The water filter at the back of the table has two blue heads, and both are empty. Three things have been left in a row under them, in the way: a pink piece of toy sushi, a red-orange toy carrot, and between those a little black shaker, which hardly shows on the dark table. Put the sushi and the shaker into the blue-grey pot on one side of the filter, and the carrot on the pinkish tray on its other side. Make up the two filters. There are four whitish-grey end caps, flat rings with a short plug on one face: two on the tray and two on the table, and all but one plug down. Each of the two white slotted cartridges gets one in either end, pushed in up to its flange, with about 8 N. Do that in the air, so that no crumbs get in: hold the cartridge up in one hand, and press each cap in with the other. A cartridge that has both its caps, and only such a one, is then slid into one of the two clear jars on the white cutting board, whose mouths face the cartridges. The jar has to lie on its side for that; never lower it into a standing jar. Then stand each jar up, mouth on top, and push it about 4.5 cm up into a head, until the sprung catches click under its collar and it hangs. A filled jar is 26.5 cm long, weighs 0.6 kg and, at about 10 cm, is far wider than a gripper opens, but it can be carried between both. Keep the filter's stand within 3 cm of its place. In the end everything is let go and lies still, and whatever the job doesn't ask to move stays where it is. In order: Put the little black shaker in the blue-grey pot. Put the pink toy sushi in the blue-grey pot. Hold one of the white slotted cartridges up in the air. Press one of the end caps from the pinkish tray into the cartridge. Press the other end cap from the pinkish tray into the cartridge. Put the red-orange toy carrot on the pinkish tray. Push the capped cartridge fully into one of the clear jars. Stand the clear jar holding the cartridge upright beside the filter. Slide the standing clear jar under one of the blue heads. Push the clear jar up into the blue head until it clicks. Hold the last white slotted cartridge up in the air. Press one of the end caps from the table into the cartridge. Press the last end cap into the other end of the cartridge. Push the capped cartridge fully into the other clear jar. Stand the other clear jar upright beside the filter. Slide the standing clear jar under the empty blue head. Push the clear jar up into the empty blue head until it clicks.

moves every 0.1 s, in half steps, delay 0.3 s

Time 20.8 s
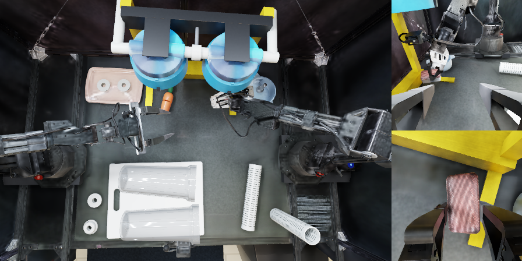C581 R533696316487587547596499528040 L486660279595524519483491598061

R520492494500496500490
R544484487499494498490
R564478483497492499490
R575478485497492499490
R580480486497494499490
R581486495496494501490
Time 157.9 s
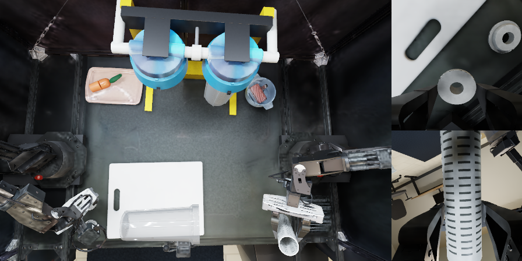C581 R566656194496543410589460477048 L412699213500600499571500571050

R447504512498538470490
R447504515496538469490
R447504515496538469490
R448504516494540470490
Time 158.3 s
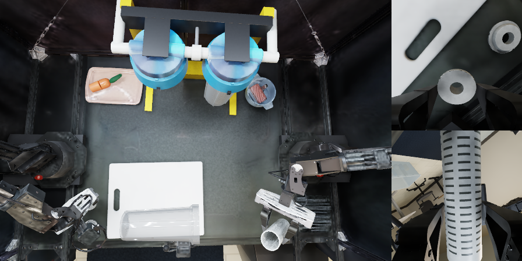C581 R558657195484544412573444460048 L412699213500600499571500571050

R449504518494540470490
R450504520491538470490
R450502520491538470490
R451502521491540472490
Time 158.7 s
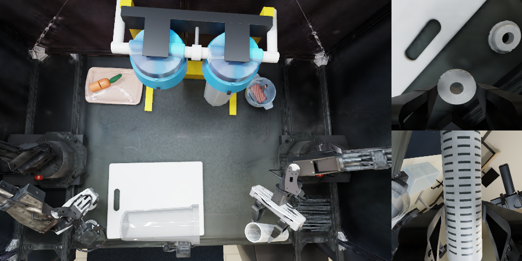C581 R549658197473545415550431447048 L412699213500600499571500571050

R453504523490540471490
R454504524488540472490
R454502524486538473490
R453502527486540473490
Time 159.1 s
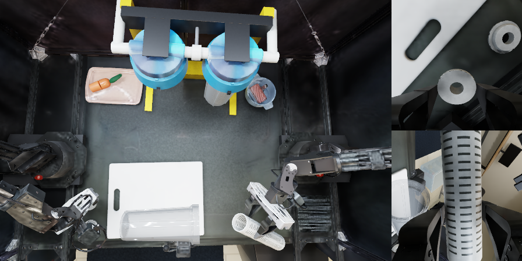C581 R542659200462546420524421443048 L412699213500600499571500571050

R453502527486540473490
R454500529485540474490
R457500529483540475490
R458500531483540475490
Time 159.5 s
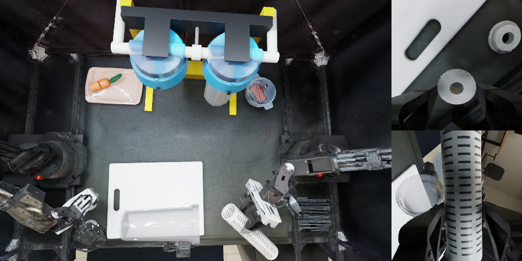C581 R534660204452547426498415447048 L412699213500600499571500571050

R457500532481540476490
R458500531481540476490
R461502534480540478490
R461500534480540478490 L503496501499500498490
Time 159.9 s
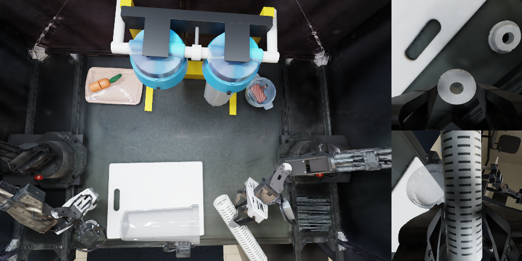C581 R528661208443548433474413459048 L412699213500600499571500571050

R462500536478540479490 L505492504498498497490
R463500538479542480490 L518468512493494490490
R464498539478542481490 L530446523490490485490
R466498535478540481490 L539434532489486484490
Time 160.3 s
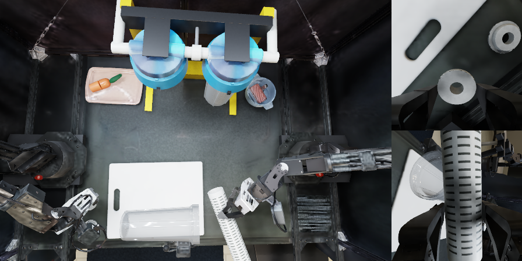C581 R522661213436549441454414478048 L412698213501600499571500571050

R468498534477536484490 L543430531488486482490
R476496526483526490490 L531448525491490487490
R479496529483528490490 L531448525491490487490
R477498533480532489490 L536440524490490485490
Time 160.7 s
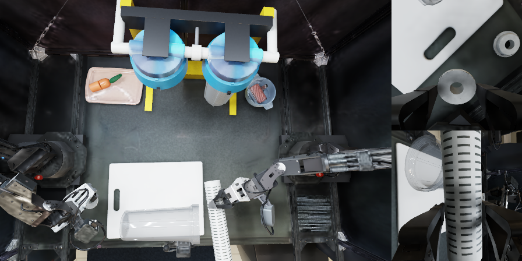C581 R516662218429550451442419501048 L418688217510599492566499575050

R479496529484526491490 L531450520491490487490
R479496529483528490490 L532448522488488486490
R477494533480532489490 L536440524487488485490
R480496528485526493490 L530450523489488488490
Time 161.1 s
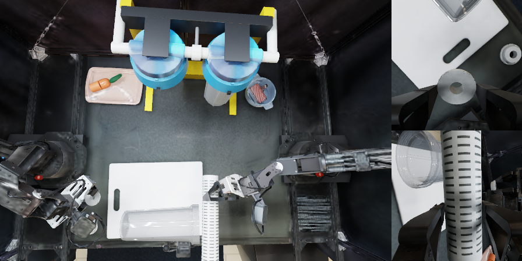C581 R513663222425550457438423518048 L423679221520597487562498579050

R482496530484528494490 L533450526491488487490
R479496534478532493490 L536446531489488484490
R483494529484526494490 L530458526491490487490
R483494531481528494490 L531456532491488487490
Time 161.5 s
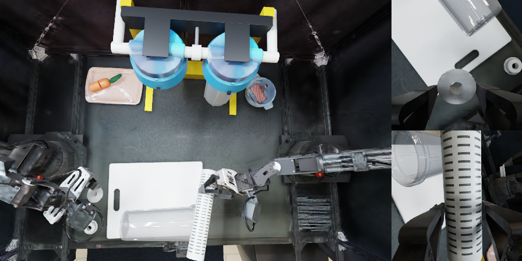C581 R510663226422551464438430535048 L428670225528594482557498582050

R482494537478534493490 L535450537490488485490
R484494530484526494490 L529462531492488488490
R484494533482528495490 L529464536493486486490
R483494536478532496490 L535458541492488481490
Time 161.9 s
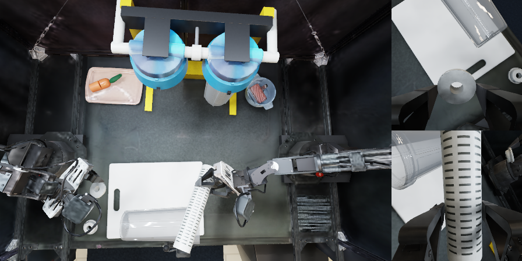C581 R507664230419551472442438554048 L433662231538590479553498585050

R480494545474540494490 L543450555490482478490
R480494548472542495490 L546450563490480478490
R481494547473542496490 L545450562489482476490
R484494547473542496490 L545450562489482476490
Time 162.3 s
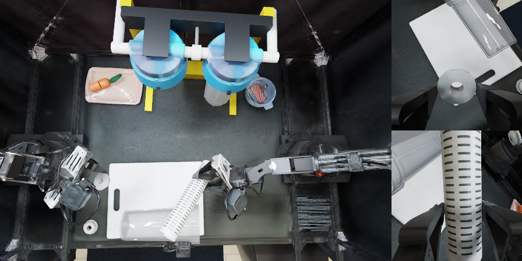C581 R505664235417552480451449571048 L439655238548585478546496589050

R484494547472542498490 L546452563489482476490
R486494546471540500490 L547454562489482476490
R487494548472542502490 L546454563487482477490
R488494547475540503490 L544456560487484477490
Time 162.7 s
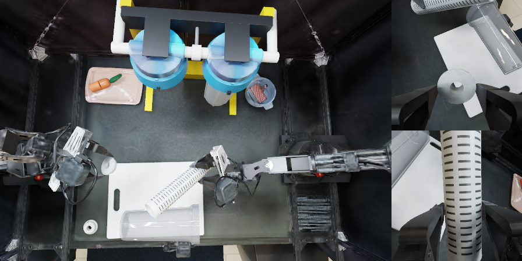C581 R502665241416553492469463588048 L446647249561576480537495593050

R492490534486526505490 L531468542489488484490
R493488529491520504490 L527472535491490487490
R493490529489520505490 L527472532491492487490
R494490531488522503490 L528472537491490487490
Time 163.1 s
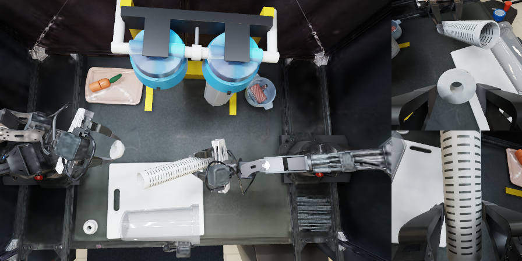C581 R500666248416553502490480597048 L452640259572567481528496596050

R495490528492518503490 L521478531492492488490
R495490528491520504490 L518480526495494489490
R495490528489520505490 L515482521496494491490
R496488527489520505490 L515484519495494493490
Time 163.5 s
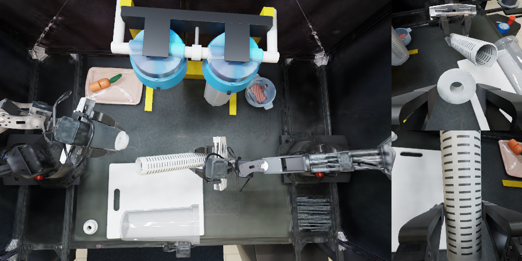C581 R500666251416554508501486599048 L456636264577561482525498597050

R496486527492518506490 L514486517495496493490
R496488522493514505490 L510488515497496495490
R496488522493514505490 L508492512
R496488527491518504490 L506494508
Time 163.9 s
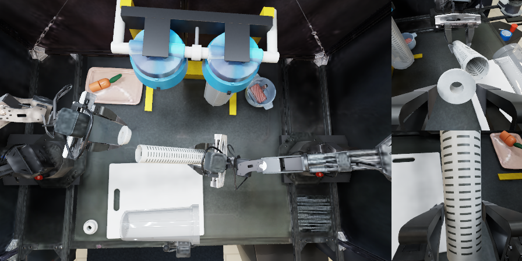C581 R499667254417553513512494599048 L458634266579558482523499597050

R497488524493516505490 L505494507
R498488518496510505490 L505494507
R499486513499504503490 L503496505
R500486510 L503494505
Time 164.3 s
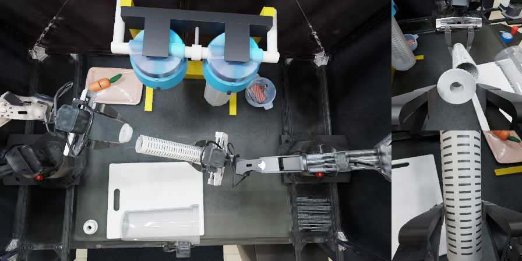C581 R499667256418554517520499598048 L458634267580558482522499598050

R498486511 L502496503
R497484509 L502498503
R497486507
R499488503
